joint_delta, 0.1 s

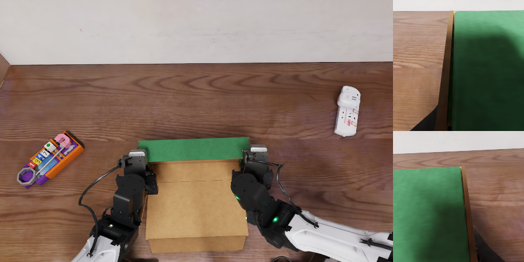R joints 51 74 22 21 44 24, 296 -94 125, 92 0 -38, 0 -100 1, 9. L joints -22 54 8 20 -18 -10, 290 199 106, 91 0 -41, 0 -100 1, 9. Camera -13 41 818, 50 1 -87, 0 -100 -1

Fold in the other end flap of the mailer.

R496489486506487493491 L497505495499519515491
